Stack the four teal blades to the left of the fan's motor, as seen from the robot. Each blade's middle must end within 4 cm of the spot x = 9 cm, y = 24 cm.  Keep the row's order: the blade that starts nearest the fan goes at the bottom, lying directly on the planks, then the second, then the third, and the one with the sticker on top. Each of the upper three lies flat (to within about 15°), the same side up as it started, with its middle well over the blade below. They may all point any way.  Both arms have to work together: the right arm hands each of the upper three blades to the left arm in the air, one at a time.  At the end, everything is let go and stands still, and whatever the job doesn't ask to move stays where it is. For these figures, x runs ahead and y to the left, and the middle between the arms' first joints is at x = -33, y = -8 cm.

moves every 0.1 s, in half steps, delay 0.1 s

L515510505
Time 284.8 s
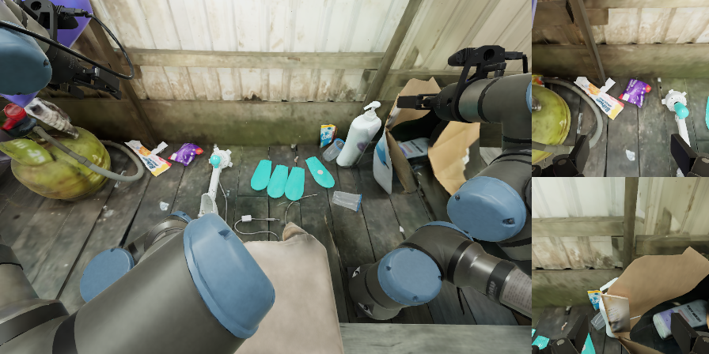C554 R598589378499558582600499501088 L400586373500588547600499501088

L529520509497502500500
L563546522493504499500
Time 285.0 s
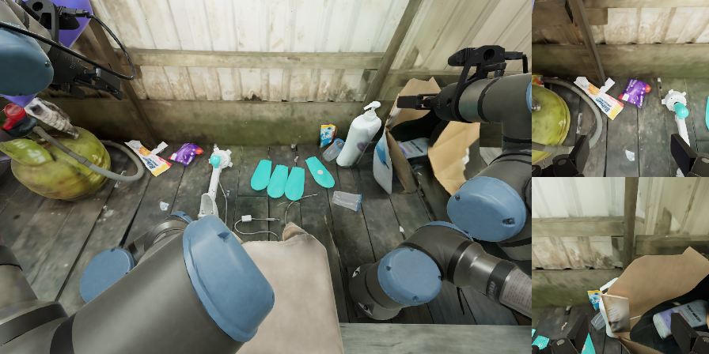C554 R598589378499558582600499501088 L401587373500588547600499501088

L586562532489506501500
L609580538487508500493
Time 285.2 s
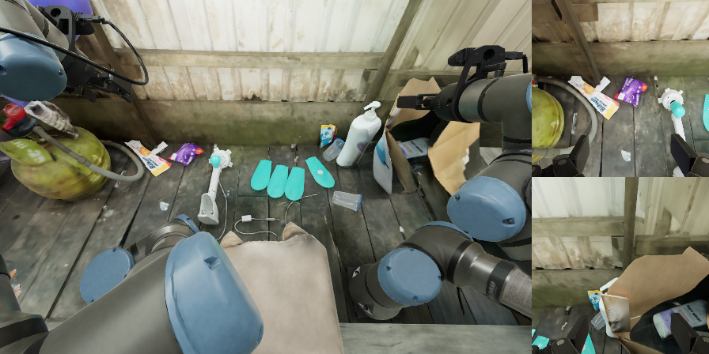C554 R598589378499558582600499501088 L407591375501589545600500499088

L614584539486508501493
L617590542487508500491
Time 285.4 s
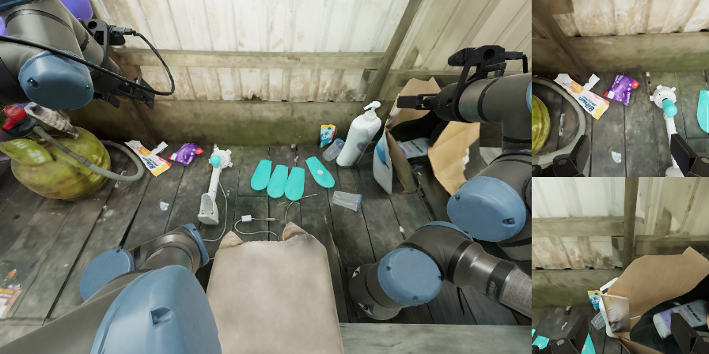C554 R598589378499558582600499501088 L417598379502591541600500497084

L617590542486508501500
L615592541486508501495
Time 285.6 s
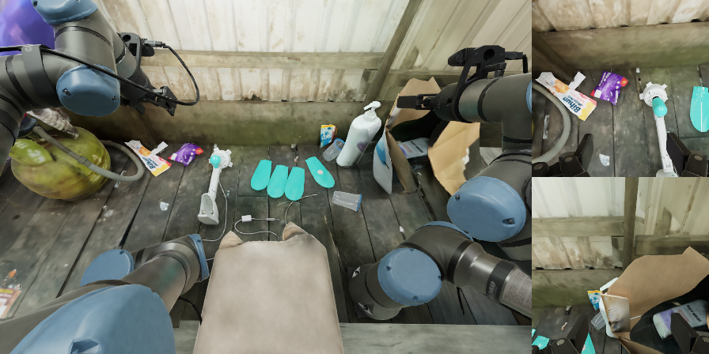C554 R598589378499558582600499501088 L428607383502593537600500494080

L617592539486508501500
L614594539487506502494
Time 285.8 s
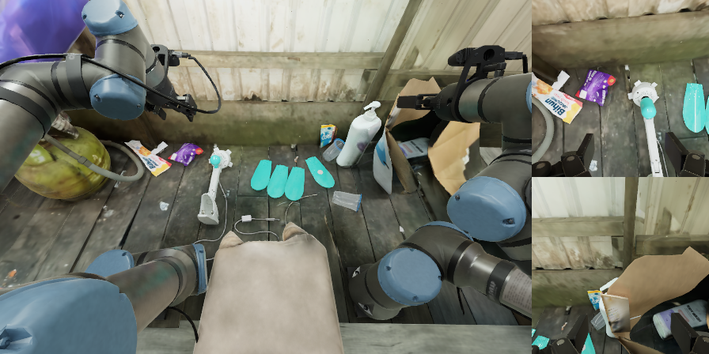C554 R598589378499558582600499501088 L439615386503594533600500492077

L612594538487506502500
L609598538487506502494
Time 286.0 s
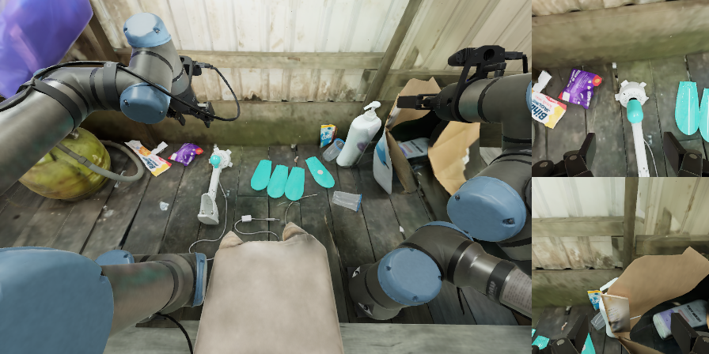C554 R598589378499558582600499501088 L449624390503596529599500490074

L611596540489508501500
L609600538489508501494
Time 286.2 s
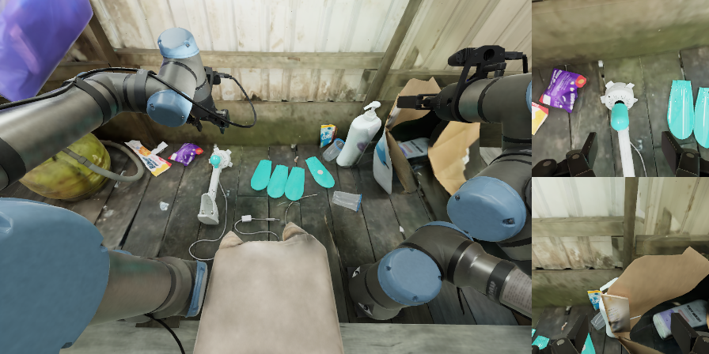C554 R598589378499558582600499501088 L459633393503597525599500488071

L609600538489508501500
L605604537487506502500
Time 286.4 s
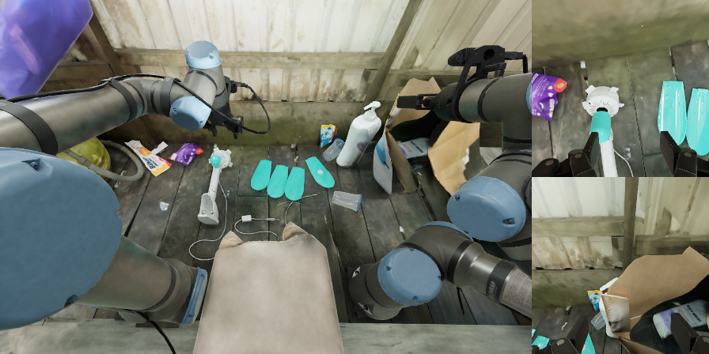C554 R598589378499558582600499501088 L469642397503598522599500485068

L602606537487506502500
L598610536487506502500
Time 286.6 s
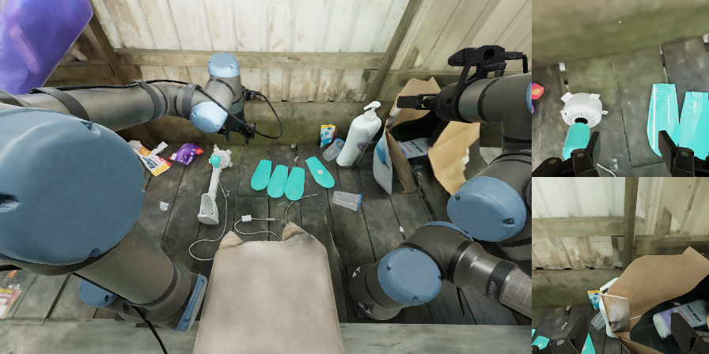C554 R598589378499558582600499501088 L479651400503598518599500483066

L596612535490506502500
L587612530490506502500
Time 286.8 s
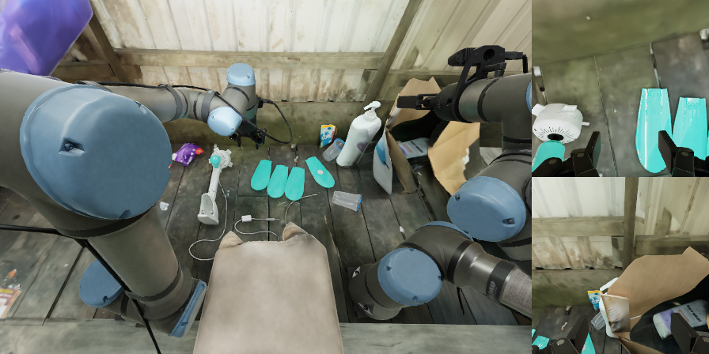C554 R598589378499558582600499501088 L488662403503599514598500481066

L579608528492506501500
L554582520494504500500
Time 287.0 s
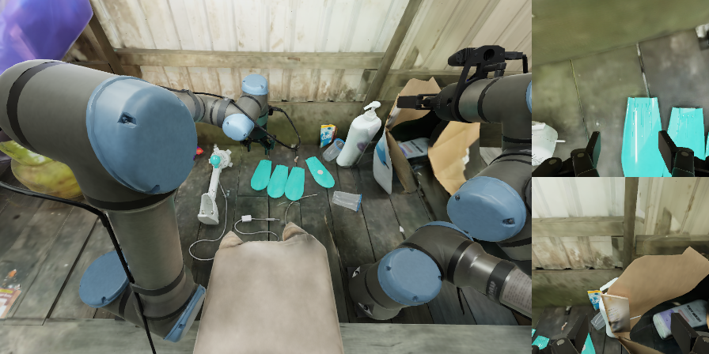C554 R598589378499558582600499501088 L496672406502599511598500479066

L539560513
L517528504
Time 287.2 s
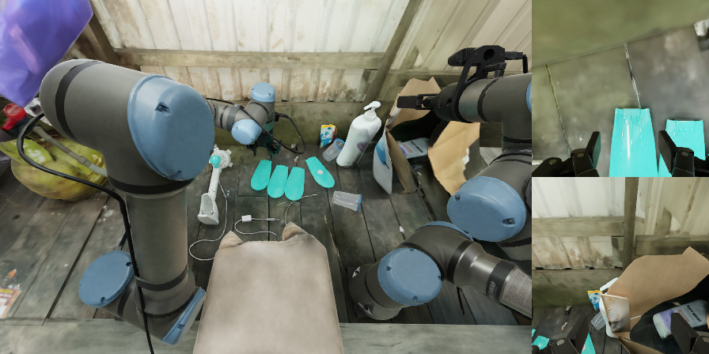C554 R598589378499558582600499501088 L500679408502600509598500478066

L507512504
hold
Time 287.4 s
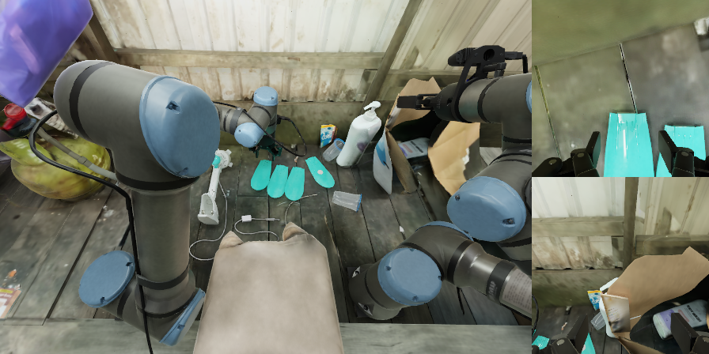C554 R598589378499558582600499501088 L502682408502600509598500478066

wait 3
L500506506500500497500
L504512511499500492500
L507530519503500481500
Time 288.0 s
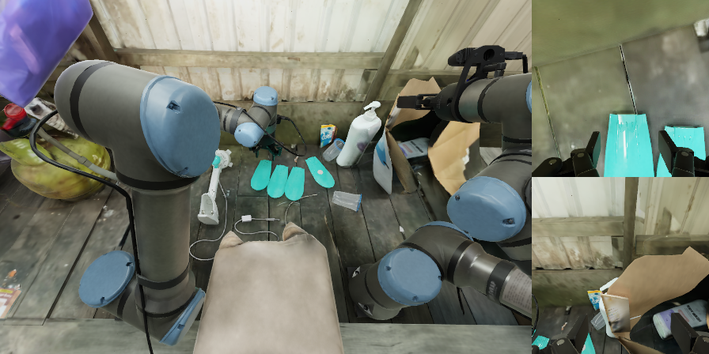C554 R598589378499558582600499501088 L502682409503600509598499478066

L507546522504498477500
L504548514503498484500
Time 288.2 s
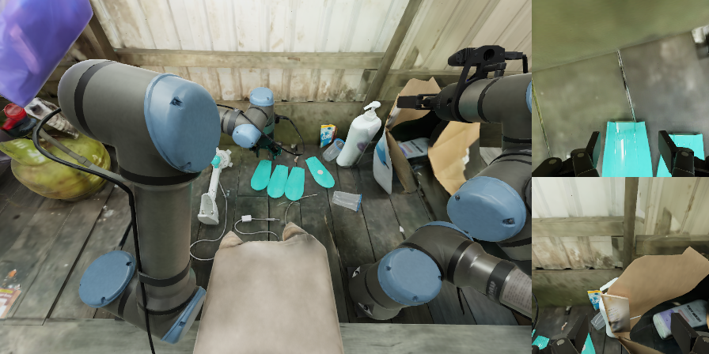C554 R598589378499558582600499501088 L503685411509599510597493478066

L500540506501500493500
L498524499
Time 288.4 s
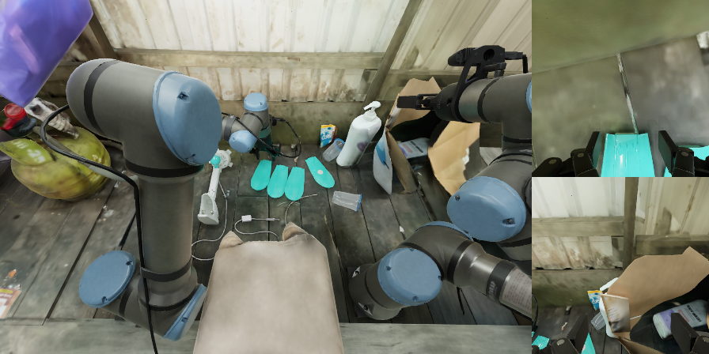C554 R598589378499558582600499501088 L503690412514598511597489479066

L500516497
R483498496 L501506498
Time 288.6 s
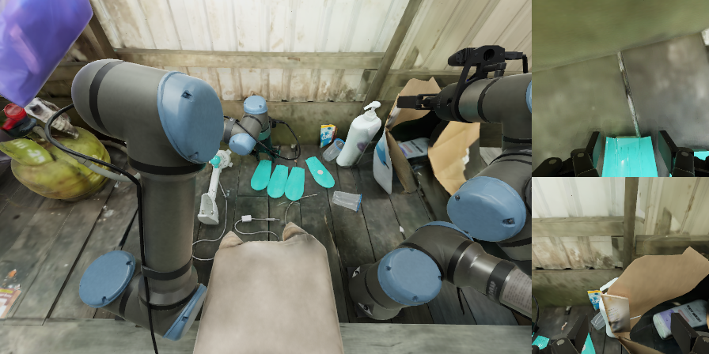C554 R598589378499558582600499501088 L503691413514598511597488478066

R465498491497500500500 L500504497
R422496481492500501500 L501502498500500500479
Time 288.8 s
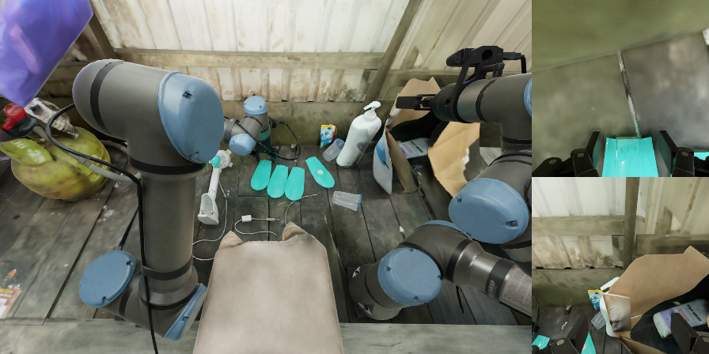C554 R597589378499558581600499501088 L503691413514598511597488478066

R396498474486502501500 L501502498500500500479
R364502471483502501494 L501502498500500500481
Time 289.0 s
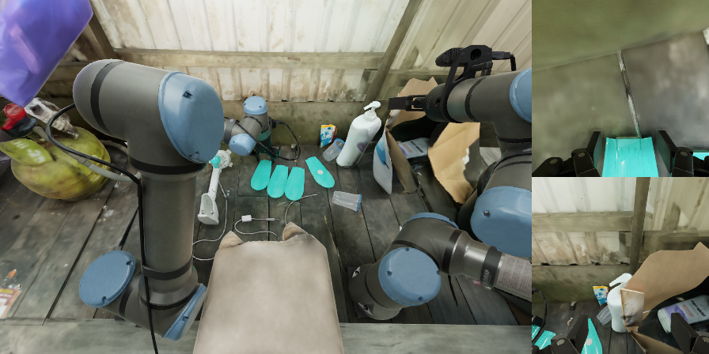C554 R590590376500561579600499501088 L503691412514598511597488478058

R360512476479502500494 L500502500500500500493
R355530484474504499491 L493486499500500500488
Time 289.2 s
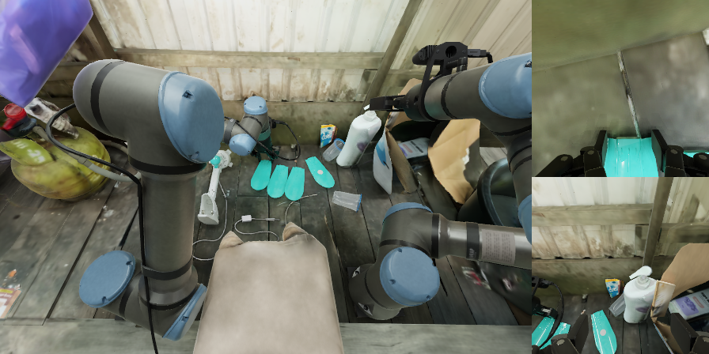C554 R577590373500565576600500501085 L503691413514598511597488478052

R356544493472506499500 L486472501500500500488
R366568509467508501494 L464434496499506502488
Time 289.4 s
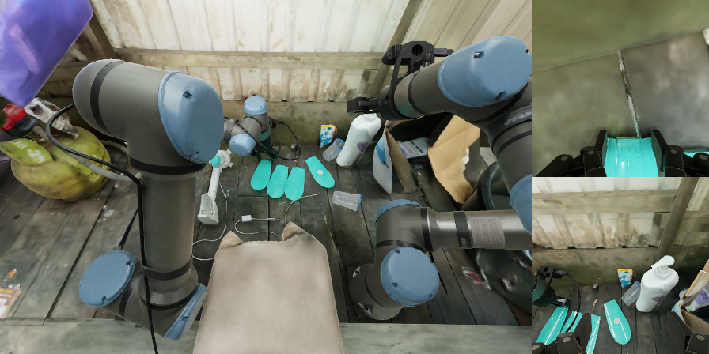C554 R564593372501572570600499499080 L503691412514598511597488478052

R377580521465508501500 L450410491500512503490
R402602540462512502494 L432384484503518503490
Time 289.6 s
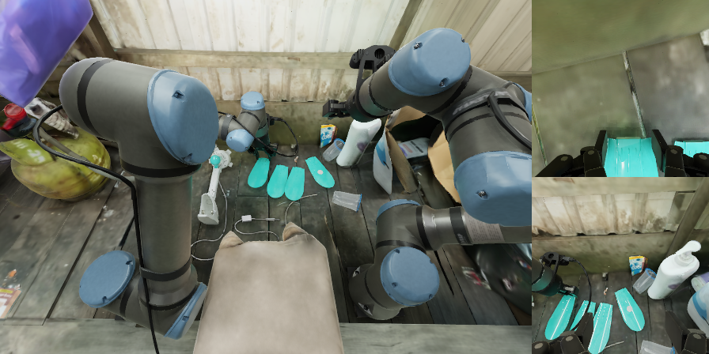C554 R552599373502578562600500497077 L499685412514598510596489476052

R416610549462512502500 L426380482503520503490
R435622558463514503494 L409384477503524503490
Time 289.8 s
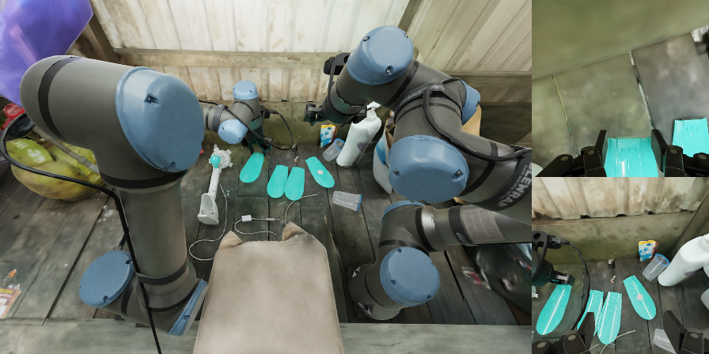C554 R543609376504585552600499493074 L493675410514599510595490470047

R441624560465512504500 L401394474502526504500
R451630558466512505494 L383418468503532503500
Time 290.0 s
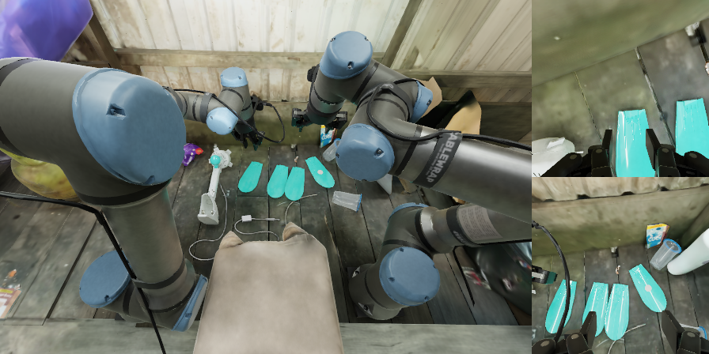C554 R537620382505591541599499489071 L485664408513599510592491463040

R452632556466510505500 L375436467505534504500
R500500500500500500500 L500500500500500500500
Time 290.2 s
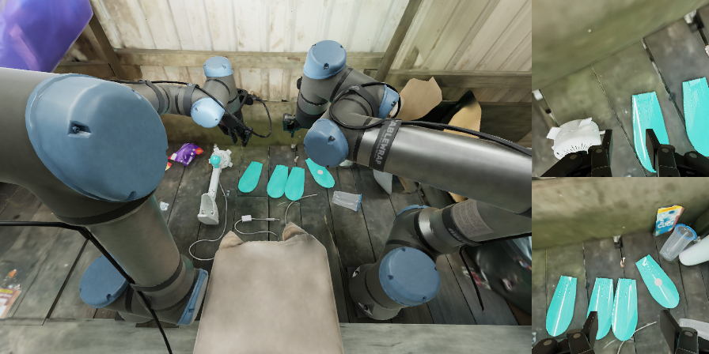C554 R532632387505595531599500486068 L474657405513599509588492454040

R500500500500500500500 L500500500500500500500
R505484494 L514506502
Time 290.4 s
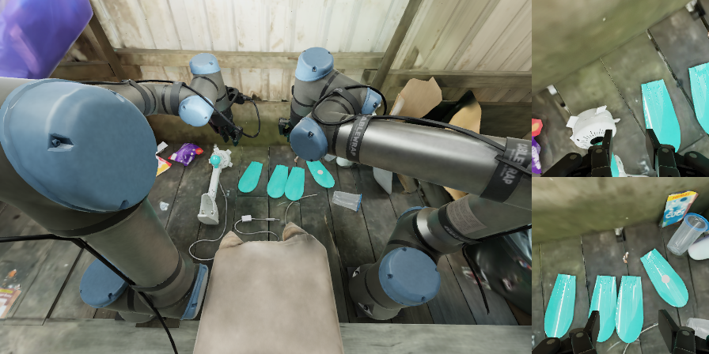C554 R531633387505595529599500485066 L473657405513599509588493453040

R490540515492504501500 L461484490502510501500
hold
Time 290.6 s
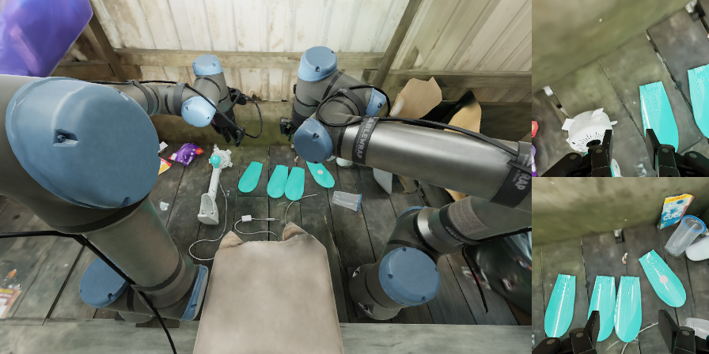C554 R531635388505596528599500485066 L471656404513599509587493451040

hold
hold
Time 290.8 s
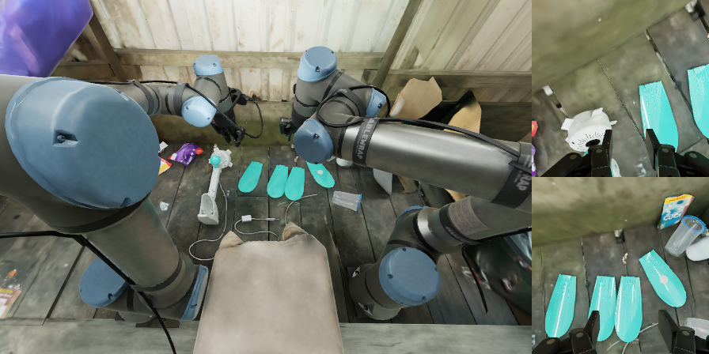C554 R531635388505596528599500485066 L471656404513599509587493451040

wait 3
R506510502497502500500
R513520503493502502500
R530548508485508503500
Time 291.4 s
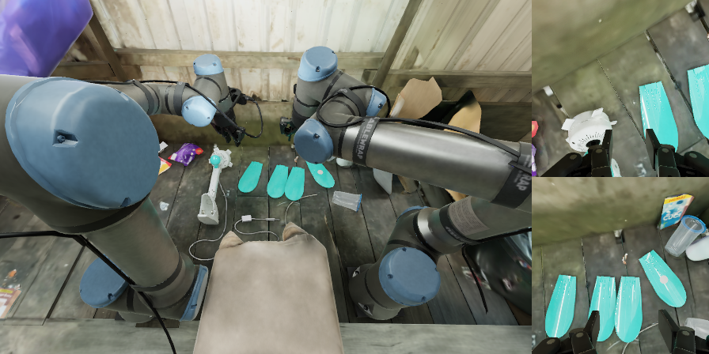C554 R532636388505596528599500484066 L471656404513599509587493451040

R541568511480510504500
R555592516475516505500
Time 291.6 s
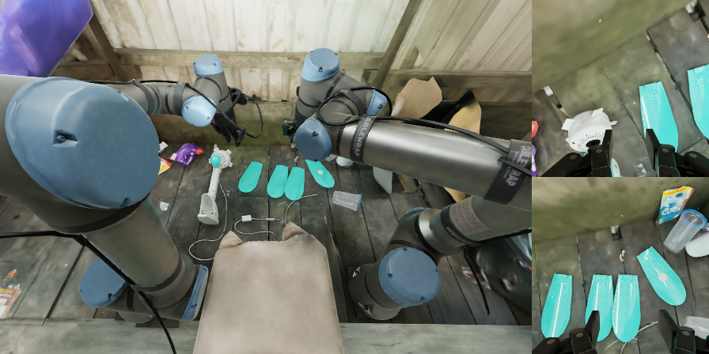C554 R534640389504597523598500482066 L471656404513599509587493451040

R561602515472516505500
R561600515474516506500 L512512502499498502505
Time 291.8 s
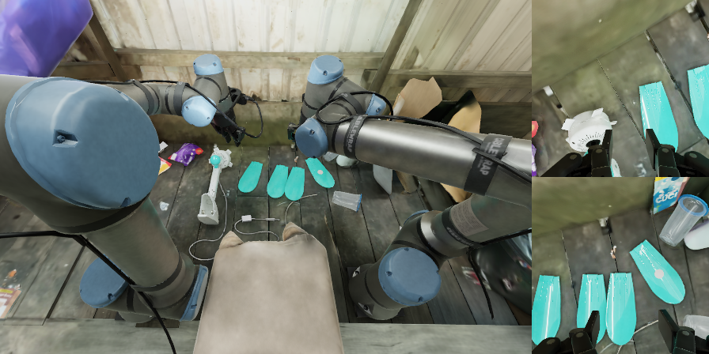C554 R539648390503599515597500477066 L471656404513599509587493451040

R552588513476514506500 L526526504497494503505
R536562510483510504500 L557560507494486508518
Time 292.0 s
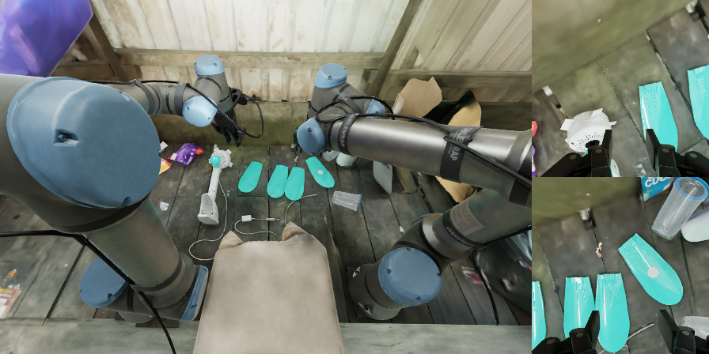C554 R545657392502600507596500472066 L472657404512599509587493452043

R525542505487506502500 L579584507492482512513
R510518503495502503500 L591606507491480513520
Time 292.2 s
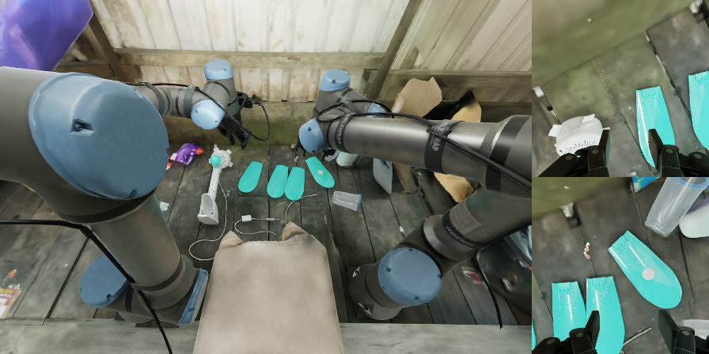C554 R548663392501600501595500469066 L478663405509599507590495456052

R504508501 L586608507491480513509
L561588505492486509507
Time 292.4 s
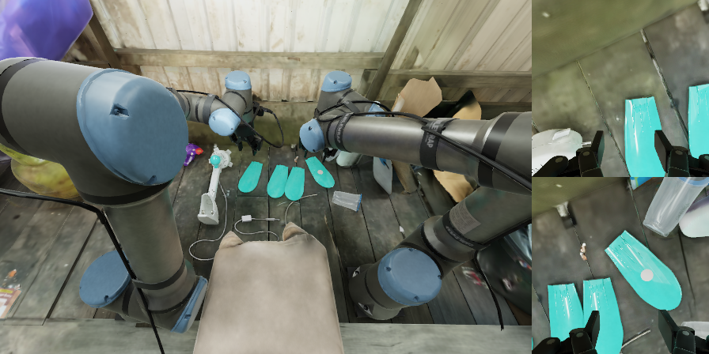C554 R549664393500600500595500468066 L486672406505600505592498462062

L539562504495490506500
L514528502
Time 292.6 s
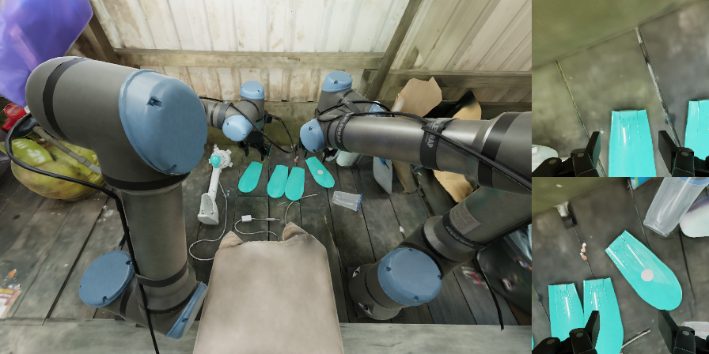C554 R549664393500600500595500468066 L491680406501600502594499466066

L507512501
hold
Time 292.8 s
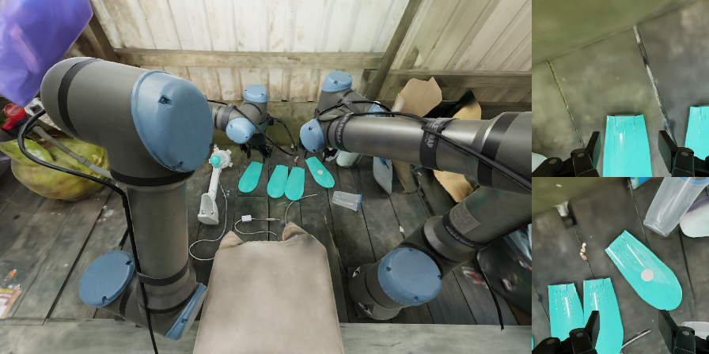C554 R549665393500600500595500468066 L493682406501600502595500468066

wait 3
L499508504
L501516508497498497500
L501536514
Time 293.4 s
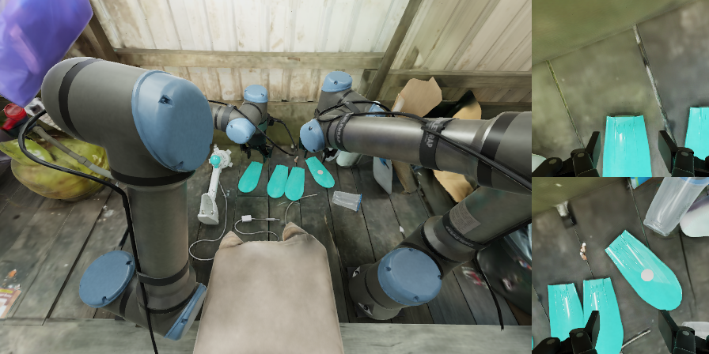C554 R549665393500600499595500468066 L493683407501600502595500468066

L503548518495496496500
L500546513
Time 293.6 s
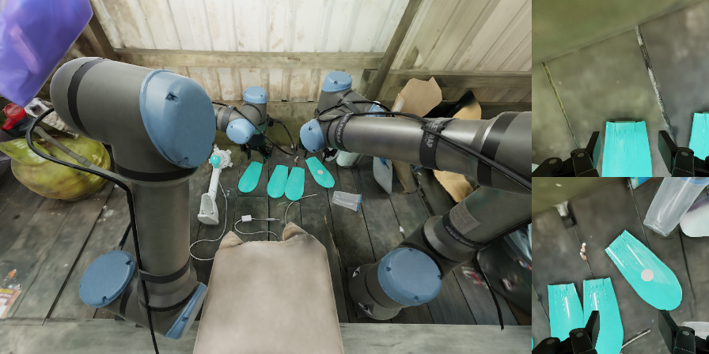C554 R549665393500600499595500468066 L493687408502600501595498469066

L499534507
L499518502
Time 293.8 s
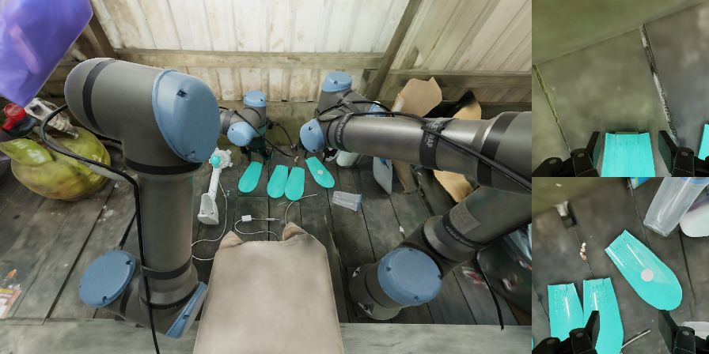C554 R549665393500600499595500468066 L493691409503600500595497469066

L498516499
L498506499
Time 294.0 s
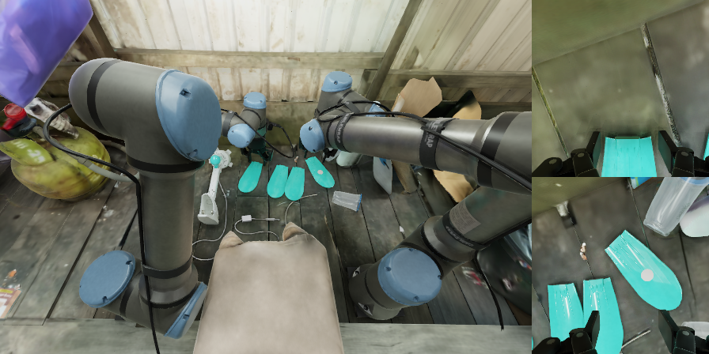C554 R549665393500600499595500468066 L493692409503600500595497470066

L498504499
L498502499499500502479
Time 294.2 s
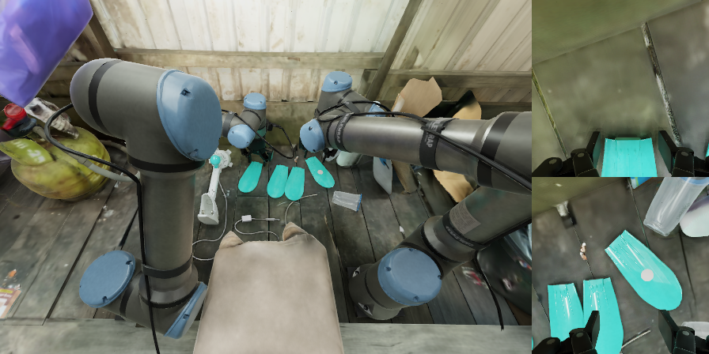C554 R549665393500600499595500468066 L493693409503600500595497470066

L500502500499500502479
L500502500500500500481
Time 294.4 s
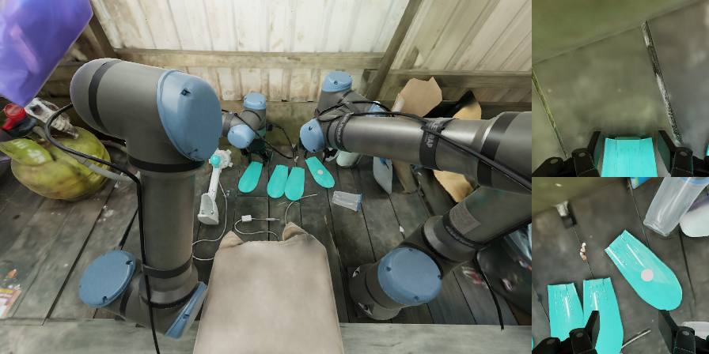C554 R549665393500600499595500468066 L493693409502600500595498470059

L502500501500500500493
L500484500500500500487
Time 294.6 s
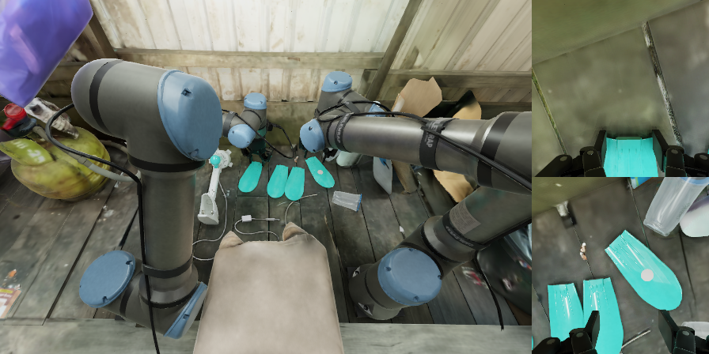C554 R549665393500600499595500468066 L493693409502600500595498470053

L498466499500500500487
L488424498500504500487
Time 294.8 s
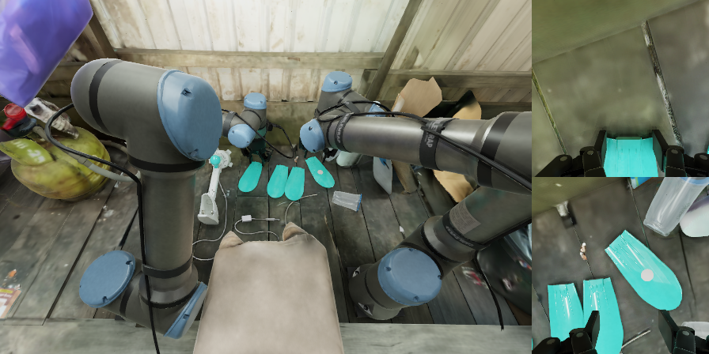C554 R549665393500600499595500468066 L493692409502600499595498470053

L479396497500506500490
L467368496500510500490
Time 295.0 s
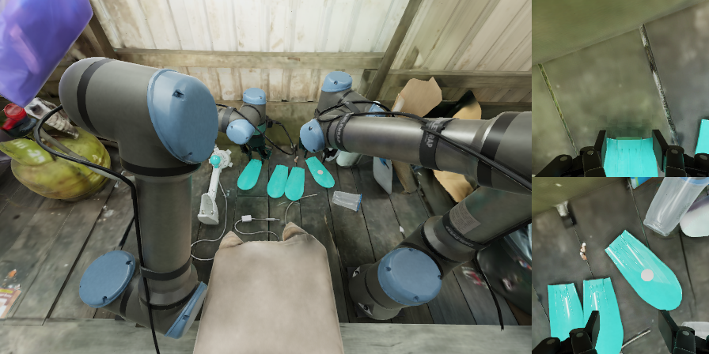C554 R549665393500600499595500468066 L492685409502600499595498468053

L463362494503510500490
L439366488503516500490
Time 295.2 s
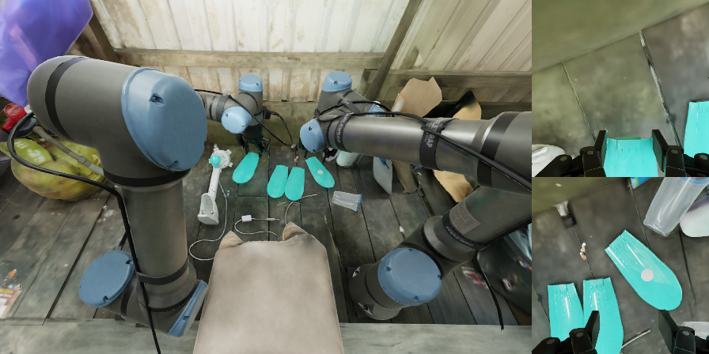C554 R549665393500600499595500468066 L489673408502600499594497465053

L421378482502520501490
R488500505 L389418473502528501490
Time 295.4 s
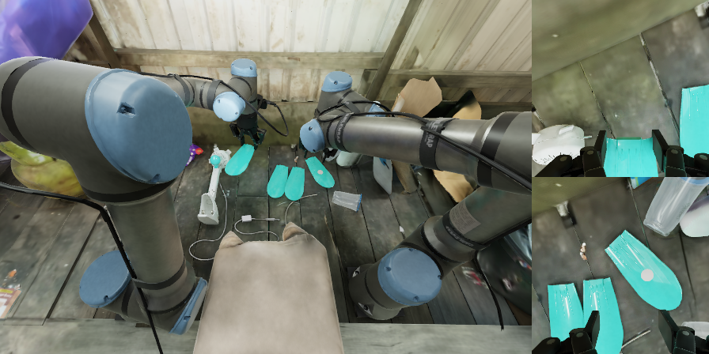C554 R549665393500600499595500468066 L484661407502600500592498461053

R475502508 L374450469502534501490
R443508517501496498500 L360482464503538503490
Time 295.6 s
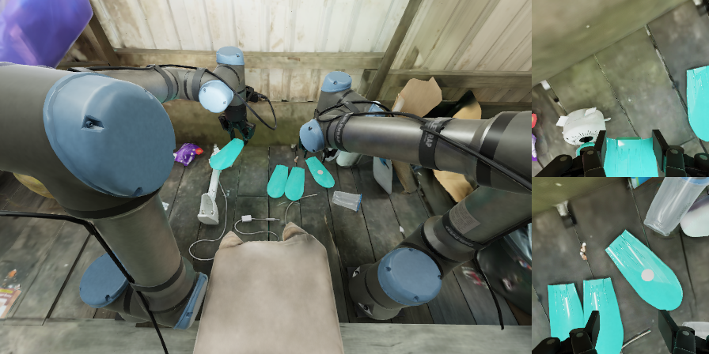C554 R548665393500600499595500468066 L473654404502600500588498452053

R421512522503494500500 L360490464503538503490
R397530531503492500500 L358504463503538503490
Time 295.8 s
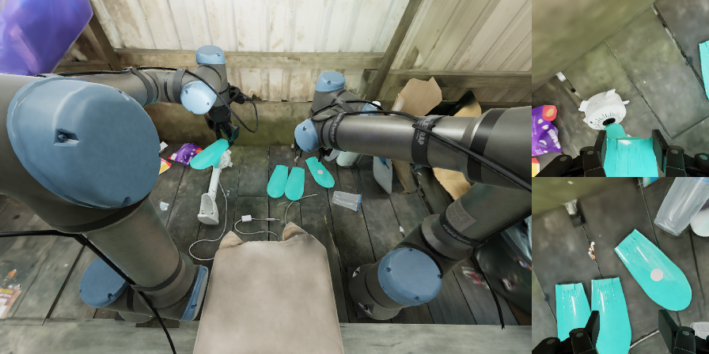C554 R543666394500600500595500469066 L461653401501600500581499442053

R391546533503492500500 L358510466502538501490
R403562528501492498500 L383540471502532501490
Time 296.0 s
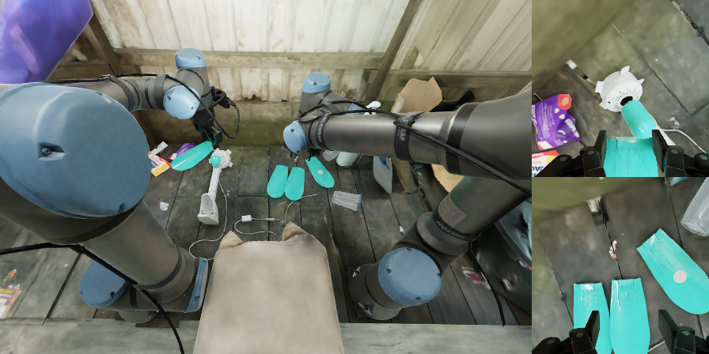C554 R534669397500600500596500472066 L448653398501600501574500432053

R421566522501494498500 L406566478502524501490
R451554514 L446570486500514500490
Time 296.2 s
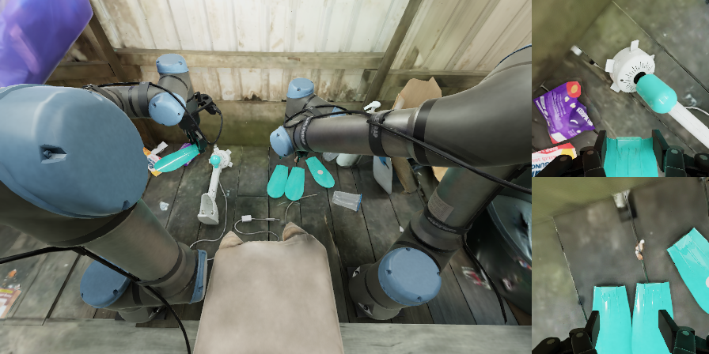C554 R525675399500600501597500474066 L437657395501600501566500425053

R470540511 L468556491500508500490
R489518504 L491528495
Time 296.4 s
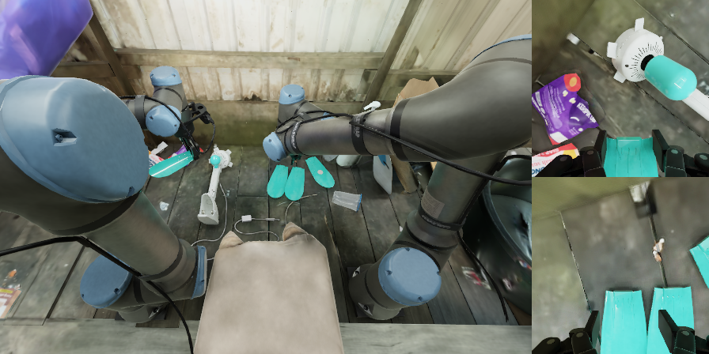C554 R521680401501600501597500475066 L432663394501600502563501422053

R495508503 L497512497
R497498500
